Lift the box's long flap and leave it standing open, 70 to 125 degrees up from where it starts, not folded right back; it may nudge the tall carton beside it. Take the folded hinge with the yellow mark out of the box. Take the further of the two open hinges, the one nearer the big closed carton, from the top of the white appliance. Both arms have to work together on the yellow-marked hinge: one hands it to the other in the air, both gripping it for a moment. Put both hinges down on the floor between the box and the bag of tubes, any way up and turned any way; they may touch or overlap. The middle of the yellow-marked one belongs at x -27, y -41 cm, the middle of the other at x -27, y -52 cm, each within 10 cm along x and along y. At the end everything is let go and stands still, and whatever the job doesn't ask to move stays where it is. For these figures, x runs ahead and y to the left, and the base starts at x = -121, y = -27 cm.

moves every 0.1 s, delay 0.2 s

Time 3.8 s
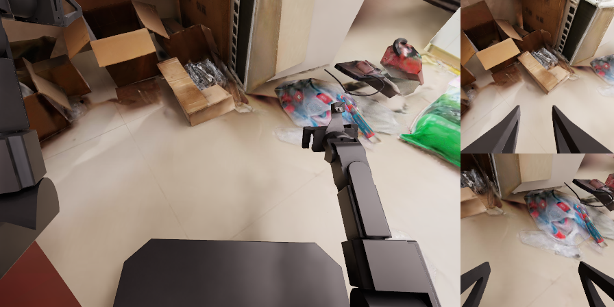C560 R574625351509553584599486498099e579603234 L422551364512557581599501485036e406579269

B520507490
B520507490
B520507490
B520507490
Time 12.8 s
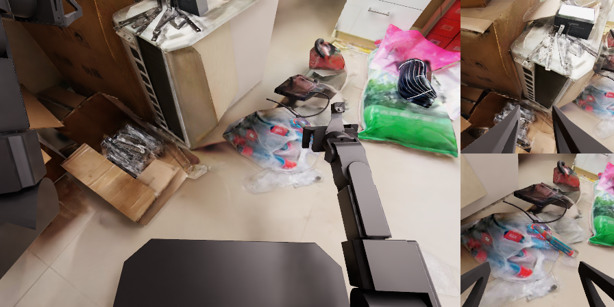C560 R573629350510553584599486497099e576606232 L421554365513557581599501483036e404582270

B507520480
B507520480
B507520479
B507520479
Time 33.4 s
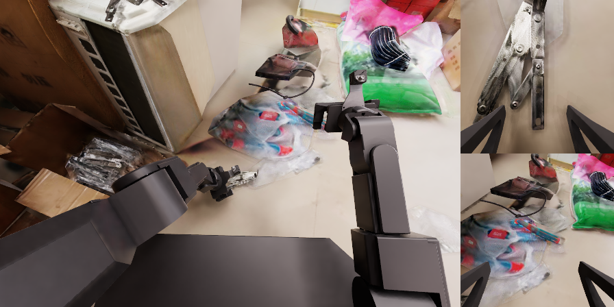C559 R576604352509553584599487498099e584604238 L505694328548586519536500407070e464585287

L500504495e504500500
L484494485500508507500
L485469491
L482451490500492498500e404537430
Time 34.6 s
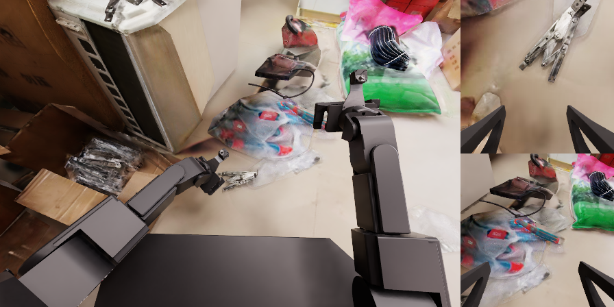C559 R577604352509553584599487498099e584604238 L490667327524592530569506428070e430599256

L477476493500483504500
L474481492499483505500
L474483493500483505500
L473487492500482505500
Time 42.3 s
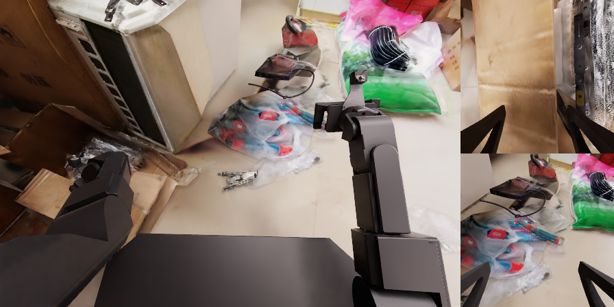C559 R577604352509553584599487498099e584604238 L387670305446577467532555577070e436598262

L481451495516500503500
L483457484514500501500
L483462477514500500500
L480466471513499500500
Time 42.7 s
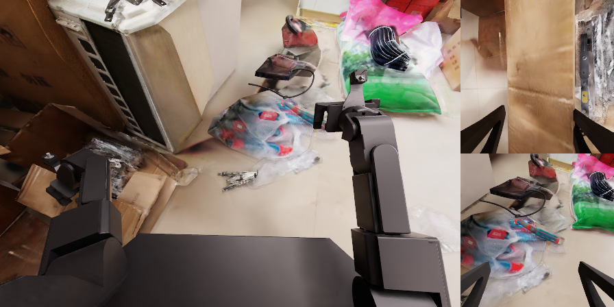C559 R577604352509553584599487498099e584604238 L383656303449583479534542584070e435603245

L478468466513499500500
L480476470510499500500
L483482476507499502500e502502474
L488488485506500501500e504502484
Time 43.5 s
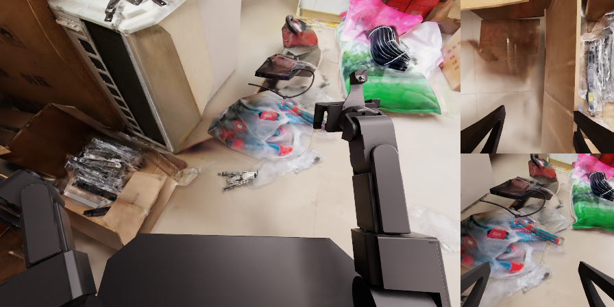C559 R577604352509553584599487498099e584604238 L375641288453588499535520592070e434605222

L497498489503499500500
L497498489502499499500
L498498490502500499500
L498498491
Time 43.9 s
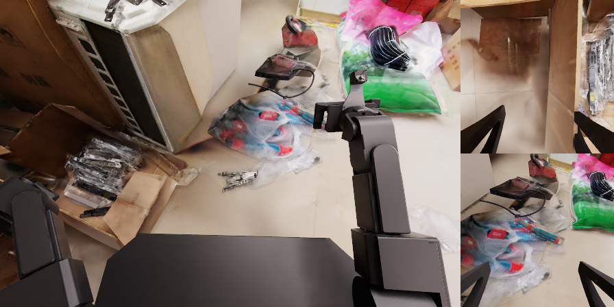C559 R577604352509553584599487498099e584604238 L374641285454589501535516592070e434605219

L498498494
L499499497
L499499498
L499499498
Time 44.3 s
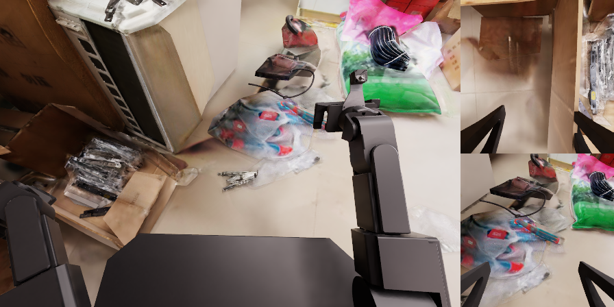C559 R577604352509553584599487498099e584604238 L374641284455589502535515593070e434605217

L499499498
L499500497
L499501498
hold
hold
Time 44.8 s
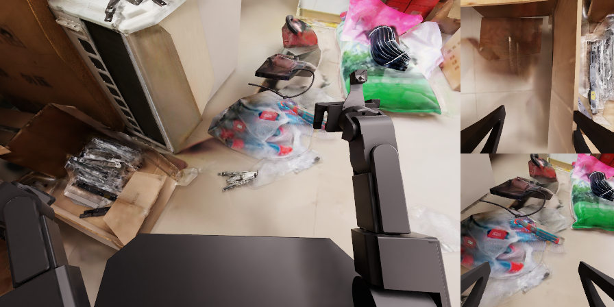C559 R577604352509553584599487498099e584604238 L374640283454589503535515593070e434605217

hold
L503485503504500500474
L506470508508500501474
L506470522509500502486
L509482533507499501500
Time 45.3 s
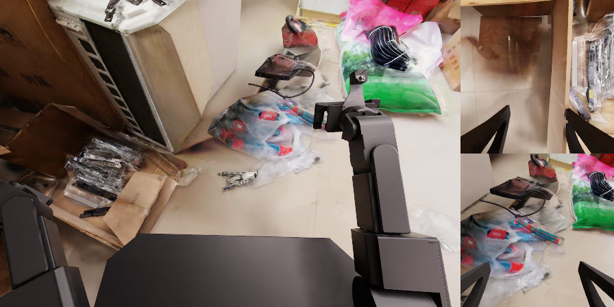C559 R577604352509553584599487498099e584604238 L374637284455589505535512593051e435605217

L509492536506498499500
L511499542505499498500
L510507539502499498500
L512511540501499497500
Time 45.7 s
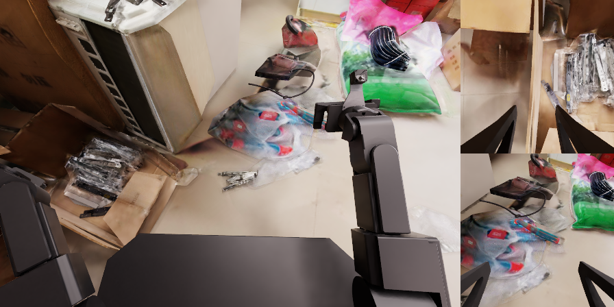C559 R577604352509553584599487498099e584604238 L376629293453587513532503595044e436605224

L514521534501500496500e514503533
L514531527499501496500e515502526
L517539519498501494500
L514540517498501494500
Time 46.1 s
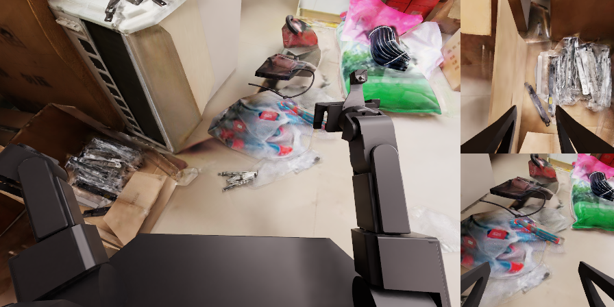C559 R577604352509553584599487498099e584604238 L379632306454588515531500595044e438606235

L512538516498501495500
L514539516498501494500
L514541513497501495500
L513542512497501495500
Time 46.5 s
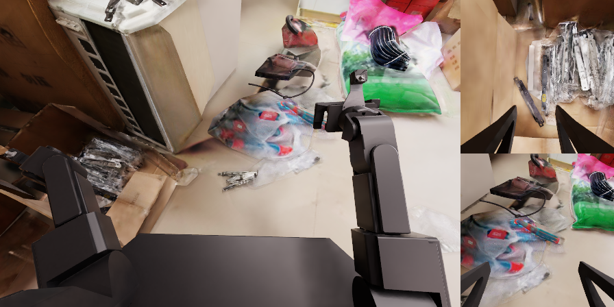C559 R577604352509553584599487498099e584604238 L383645312458590515532499595044e442606240

L513538511498501495500
L510538509498501496500
L507541508498501497500
L506534505498500497500
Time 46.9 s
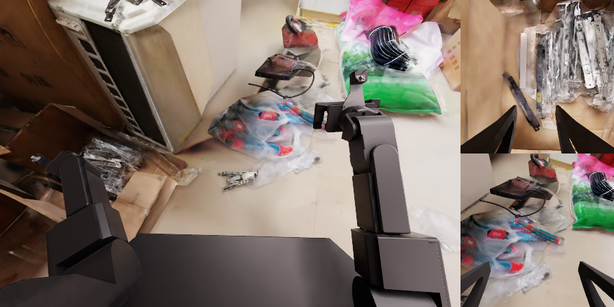C559 R577604352509553584599487498099e584604238 L385658315461591514533500594044e443605245

L503531503498500497500
L500529504
L499528503
L496516501
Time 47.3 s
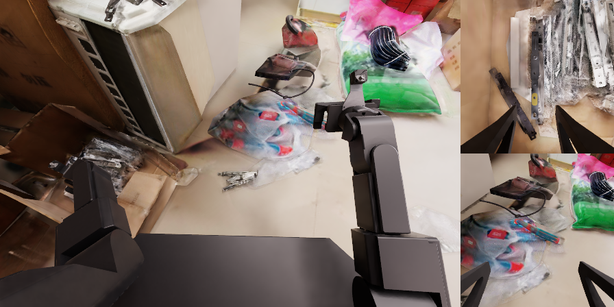C559 R577604352509553584599487498099e584604238 L388671317463592514534499594044e443604248

L496513501
L495513504
L497513504
L497511504
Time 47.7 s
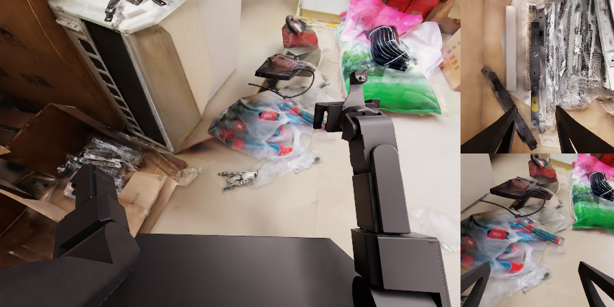C559 R577604352509553584599487498099e584604238 L388678316464592513534500594044e441603251

L497509503
L497509503
L497508503
L497507504
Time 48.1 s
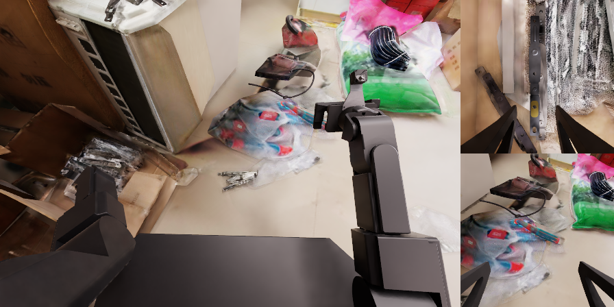C559 R577604352509553584599487498099e584604238 L387682316464592513534500594044e439602253

L497505504
L497503504
L497501504
L497499504
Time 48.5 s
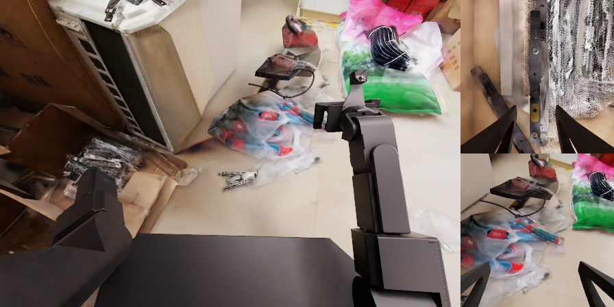C559 R577604352509553584599487498099e584604238 L387684316464593513534500594044e437601255

L496498504
L496498505
L495498505
L496498505
L496498505
L496498505
L496498505
L496498505
L497499504
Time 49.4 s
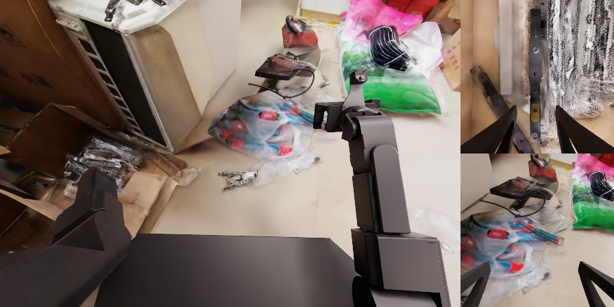C559 R577604352509553584599487498099e584604238 L387685316465593513534500594044e437601255

hold
L501503499
L501503499
L500502499
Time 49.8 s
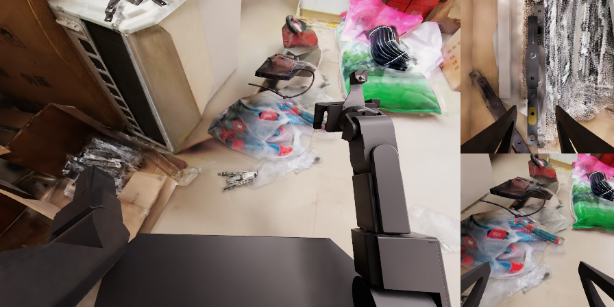C559 R577604352509553584599487498099e584604238 L386684318464593513534500594044e436601256

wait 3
L499504500
L499507501
L499509500
L500509502
L500509501
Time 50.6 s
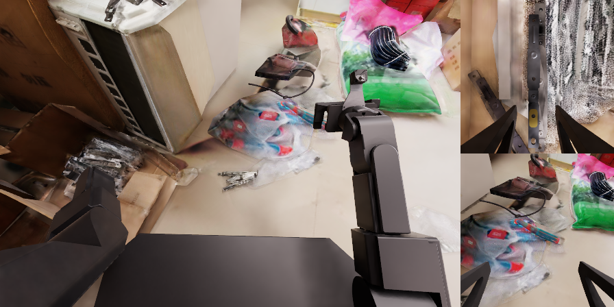C559 R577604352509553584599487498099e584604238 L386685317464592513534500594044e435600257

L500510500
L500510500
L500510500
L501510500
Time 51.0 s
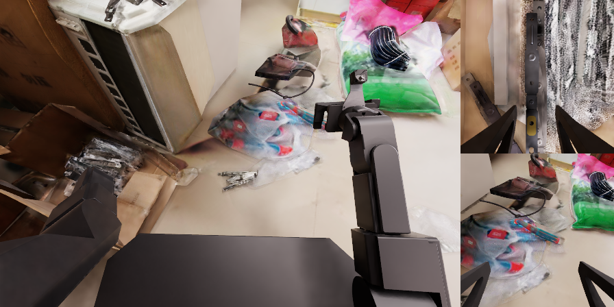C559 R577604352509553584599487498099e584604238 L385688318464592513534500594044e432598259

L501510500
L503508499
L504505499
L503503499
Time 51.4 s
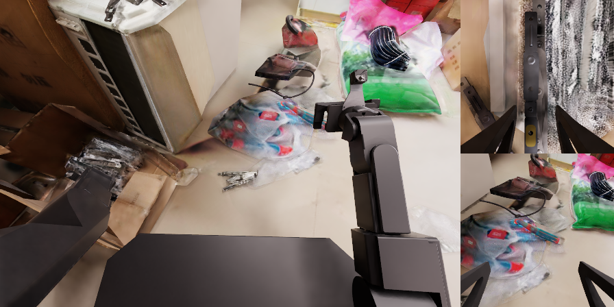C559 R577604352509553584599487498099e584604238 L384691318464592513534500594044e428595263

L502502500
hold
L501501501
L501501501
L501501501
hold
L501501501
L501501501
L501502501
L502502500
L502502500500500499460
L501501501500500500460
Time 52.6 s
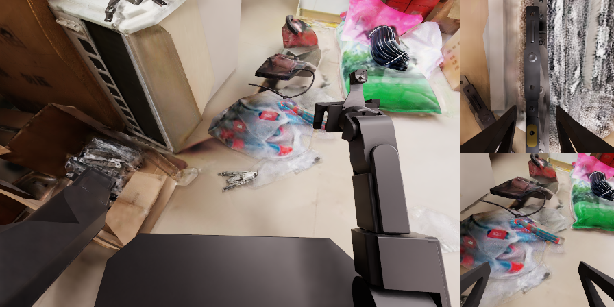C559 R577604352509553584599487498099e584604238 L384691318464593513534500594044e427594264

L501502500500500500470
L500501501500500500476
L501501501500500500476
L501501501500500500476
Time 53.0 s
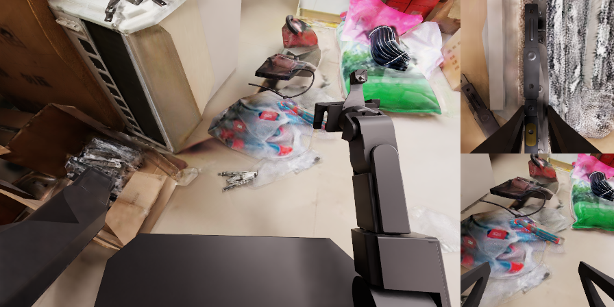C559 R577604352509553584599487498099e584604238 L385691318465593513534500594025e428595263

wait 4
R493506500498499503460 L498486502
R486511500496499506460 L497471503
R485512501496499507471 L491466505503502506490
R482511502496499508492 L493464504503504505490
R483514502495500507500 L491458506502506504490
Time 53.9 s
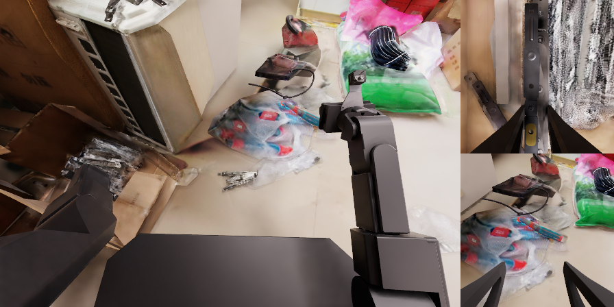C559 R574605352506555583600490499060e583604238 L385686318468594511533500595025e432598259

R484514501495500507500 L488455508503506506490
R481515501495499508500 L496457506504508504490
R481516501495499508500 L505460503503511502490
R483515501495499507500 L507465501503511503490
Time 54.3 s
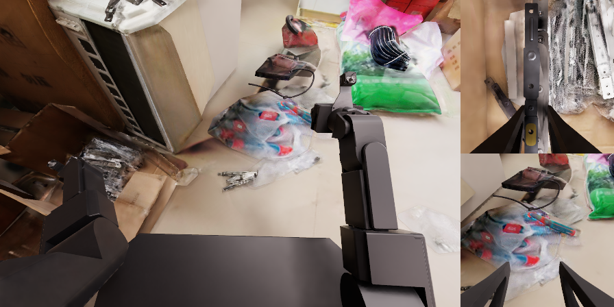C559 R569608352500560580600500500055e579605240 L383672318468594514539500592025e436602251

R480516501494499508500 L515472502504514502490
R478518501493499510500 L524476502505517500490
R474519502493499511500 L533484499506518498490
R475520501492500510500 L536490498506518497490
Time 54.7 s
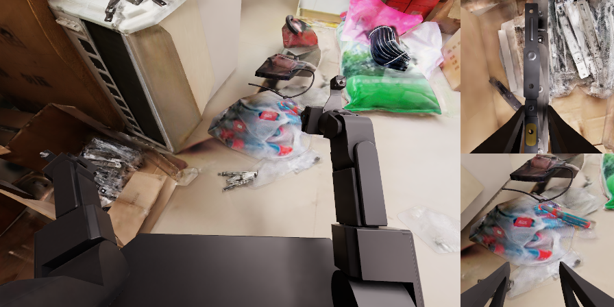C559 R562613352493565576600510501055e575605241 L387660319473594522554496584025e437605242

R476520501492500510500 L536493498505518497490
R476520501493499511500 L537492499505518497490
R477520501493499511500e493501507 L537492498505518497490
R478521500492500510500e495500507 L539493498505518496490
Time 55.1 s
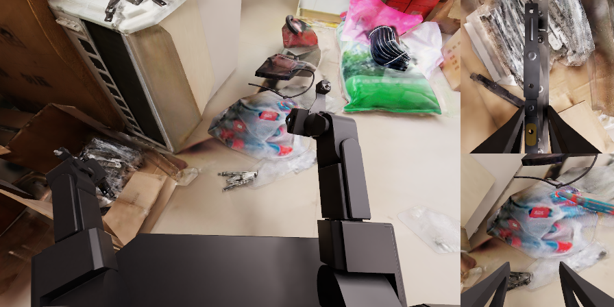C559 R552619352482570569597524501055e569606243 L400657318485593533573487568025e439606232

R477520500492499509500 L539495498505518496490
R473519500493498510500 L541495500505517495490
R480514500495499506500 L528496500503511497490
R483513500495499506500e500500506 L529497502503510497490
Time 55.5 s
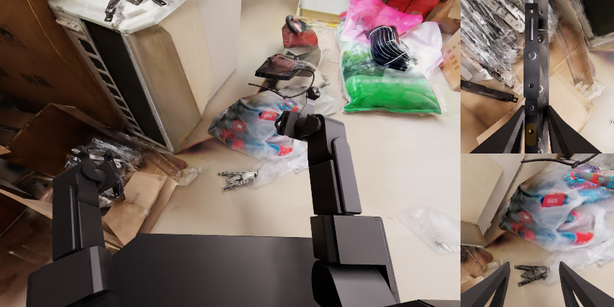C559 R545625352472573563593537498055e567606245 L414655318501592540586478547025e440606225

R483513501495499507500e503499508 L536497504503512496490
R484514501495498504500 L536498502502512496490
R489515500495499505500 L538500504502511495490
R485514499495499506500 L539500506502510494490
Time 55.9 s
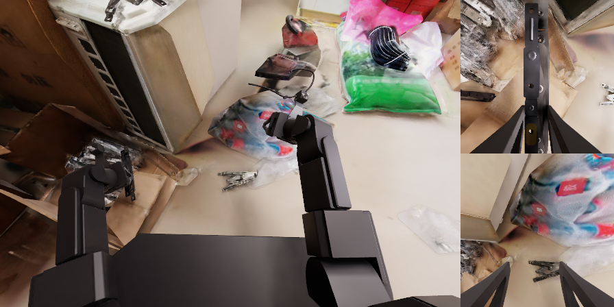C559 R537629352464573558589546497055e564605248 L425654319512590542590472533025e440607223

R485515500495499506500 L544501507501510493490
R480514500495499508500e501499508 L545503507500510493490
R481514500494500508500e502499509 L545503511501510493490
R484515499495498505500 L544502514501510493490
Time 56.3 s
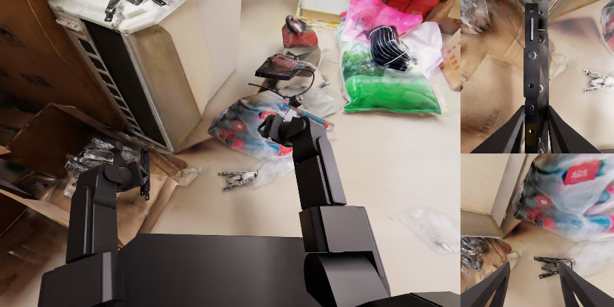C559 R532633352457573553584553495055e564605249 L438655320525588540592465520025e442607224

R487515500495499505500 L545501514501510492490
R486515500494499506500 L545502513501509492490
R484515500494499507500 L544502512500509493490
R481514500495499507500e500498510 L546502511500510493490e502501517
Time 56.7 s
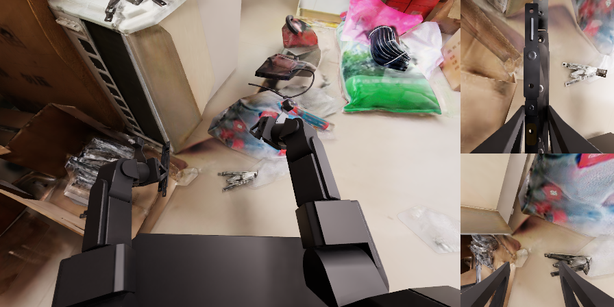C559 R527638352450572548580560492055e563604252 L453655324537585538590457508025e445607228

R481515499494500507500e501498510 L546501513501510492490e500500518
R483516498494498505500 L542503511501511494490
R487516499495499506500 L540503511500509494490
R486515499495499506500 L541502511500509493490
